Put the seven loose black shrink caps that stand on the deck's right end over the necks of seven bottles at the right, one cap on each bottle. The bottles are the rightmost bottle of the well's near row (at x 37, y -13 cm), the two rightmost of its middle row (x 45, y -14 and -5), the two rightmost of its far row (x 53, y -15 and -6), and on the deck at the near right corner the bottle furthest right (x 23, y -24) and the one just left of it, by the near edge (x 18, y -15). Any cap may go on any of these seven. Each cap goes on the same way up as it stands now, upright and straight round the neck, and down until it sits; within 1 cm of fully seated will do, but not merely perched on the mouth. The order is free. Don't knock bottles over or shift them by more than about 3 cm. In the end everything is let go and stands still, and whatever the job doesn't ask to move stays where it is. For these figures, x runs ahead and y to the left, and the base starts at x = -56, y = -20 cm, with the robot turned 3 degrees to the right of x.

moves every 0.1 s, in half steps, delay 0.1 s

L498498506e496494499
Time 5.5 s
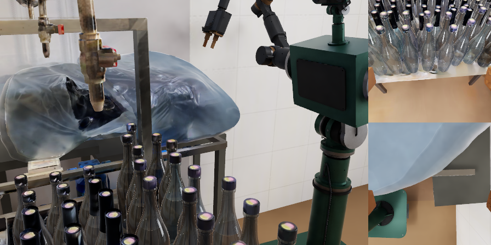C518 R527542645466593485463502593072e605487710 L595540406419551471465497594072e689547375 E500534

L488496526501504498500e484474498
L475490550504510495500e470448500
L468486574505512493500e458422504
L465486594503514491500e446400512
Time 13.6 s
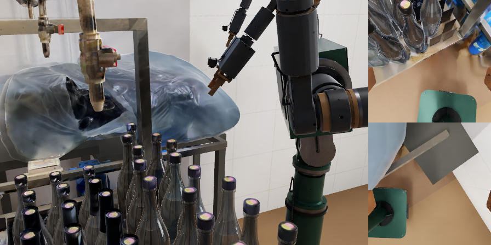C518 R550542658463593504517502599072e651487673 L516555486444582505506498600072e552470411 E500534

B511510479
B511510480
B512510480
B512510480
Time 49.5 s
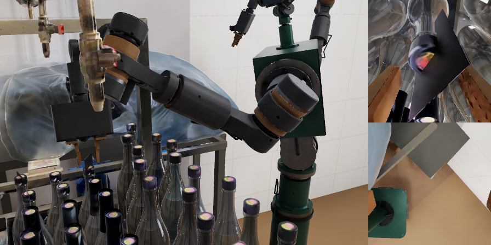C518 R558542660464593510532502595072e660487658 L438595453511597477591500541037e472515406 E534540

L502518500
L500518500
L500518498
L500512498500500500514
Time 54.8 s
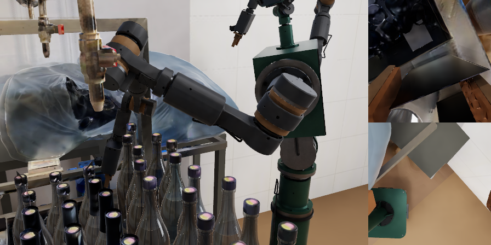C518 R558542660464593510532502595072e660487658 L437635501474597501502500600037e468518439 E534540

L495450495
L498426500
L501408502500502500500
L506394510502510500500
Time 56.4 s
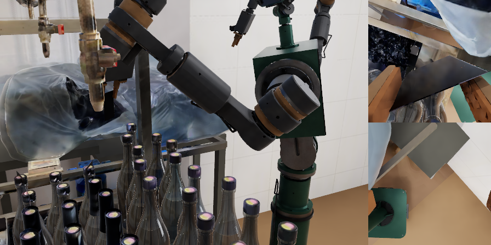C518 R558542660464593510532502595072e660487658 L440566509482596521578501563037e477502421 E534540

L487526503500556500500
L486538497500556498500
L485546492500556498500
L487554485500556498500
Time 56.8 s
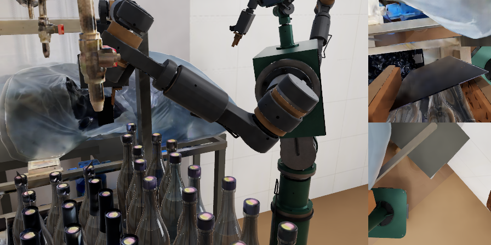C518 R558542660464593510532502595072e660487658 L438572509491596526596501527038e472511419 E534540

L489560477500554498500
L492560465500550498500
L498560456500546500500
L505548446500534500500
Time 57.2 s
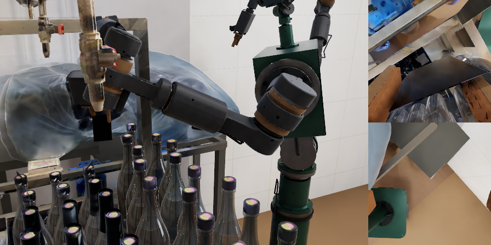C518 R558542660464593510532502595072e660487658 L435586501504596527598501481038e467523413 E534540

L511536437500526498500
L519520424500516500500
L527508414500506500500
L532492403500496500500
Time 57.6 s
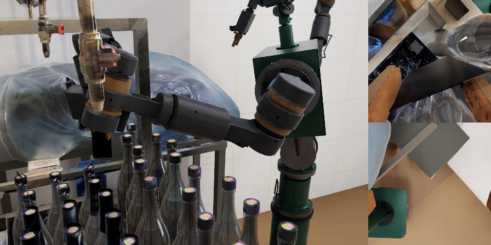C518 R558542660464593510532502595072e661487658 L439592488508596526595500468038e468529401 E534540

L535480397500486500500
L531472407500482500500
L526472418502480500500
L522472427502476500500
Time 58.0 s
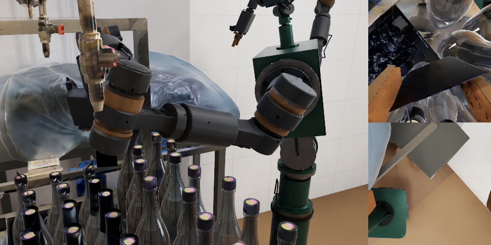C518 R558542660464593510532502595072e661487658 L447588467506596526598499478038e476531381 E534540

L519474432500476500500
L516470428500468502500
L514466419501460502500
L503466422502456500500
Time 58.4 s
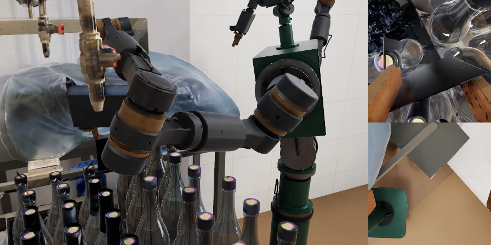C518 R558542660464593510532502595072e661487658 L451582451500596526600499501038e486534368 E534540

L495470427502452500500
L484476438500452500500
L474482448500450500500
L463490460501448502500
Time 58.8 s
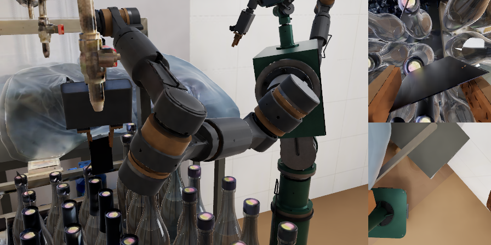C518 R558542660464593510532502595072e660487658 L449576436491596525593499537038e494537359 E534540

L452496468500448502500
L444504478500450500500
L439510487500454500500
L452510494500468500500
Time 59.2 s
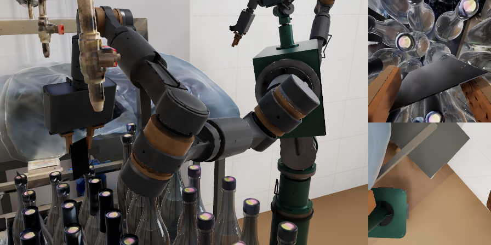C518 R558542660464593510532502595072e660487658 L438575429481596520571500570038e495537359 E534540

L465508500500478500500
L484506500500488498500
hold
hold
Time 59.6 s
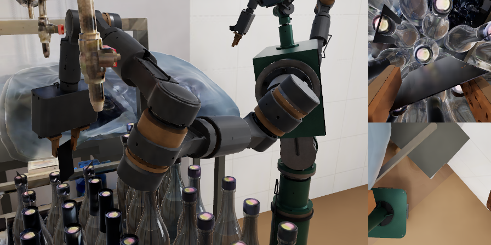C518 R558542660464593510532502595072e660487658 L432577428478596517560500580038e492535361 E534540

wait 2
L494504501
L490506500
L492508498
L492510500
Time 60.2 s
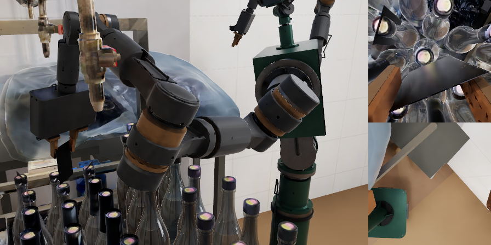C518 R558542660464593510532502595072e660487658 L430578429479596517560499580038e492536361 E534540

L492512500
L494512501
L496512499
L496512499
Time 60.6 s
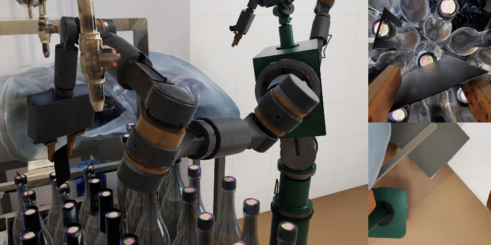C518 R558542660464593510532502595072e660487658 L429580429479596517560499580038e492536361 E534540

L498510500
L500508500
L500508500
L500506500
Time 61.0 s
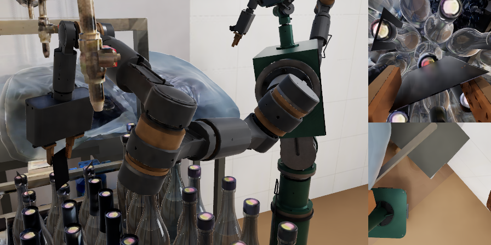C518 R558542660464593510532502595072e660487658 L428582429479596517560499580038e491537361 E534540

L500506500
L500506500
L500510500
L500512500
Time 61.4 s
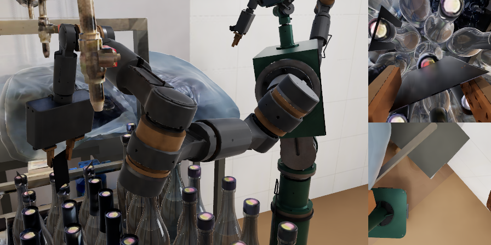C518 R558542660464593510532502595072e660487658 L428583429479596517560499580038e492537361 E534540

L500516498
L500518500
L500518500
L500518500
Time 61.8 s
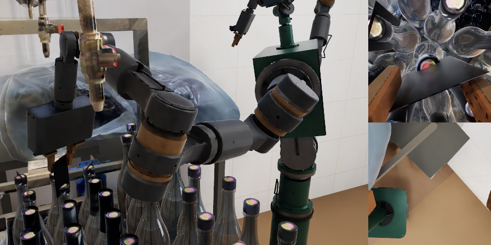C518 R558542660464593510532502595072e660487658 L428587429478596517560499580038e492539361 E534540

L500520500
L500520498
L500518498
L500518500
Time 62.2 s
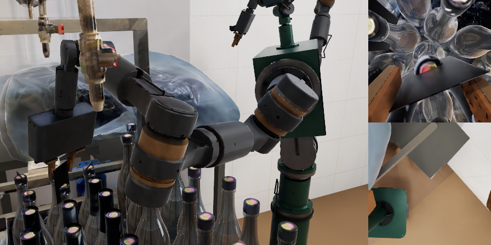C518 R558542660464593510532502595072e660487658 L428591429478596517560499580038e492540360 E534540

L500512500
L502512500
L500516500
L500520498
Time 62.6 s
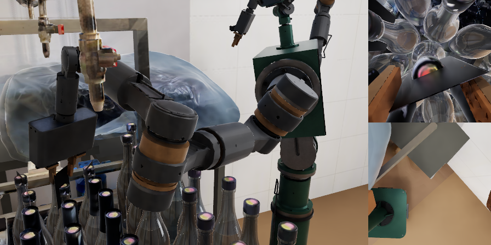C518 R558542660464593510532502595072e660487658 L428594429478596517560500580038e492541360 E534540

L500520498
L500518500
L500518500
L500520500
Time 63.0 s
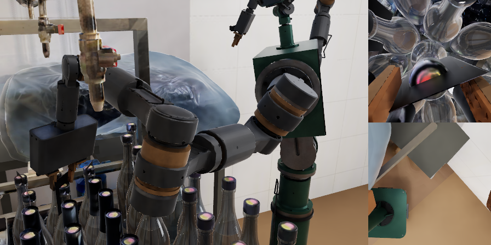C518 R558542660464593510532502595072e660487658 L428598429478596517560500580038e493543359 E534540

L500518500
L502512499500500500514
L502506500500500502513
L500502500500500500507
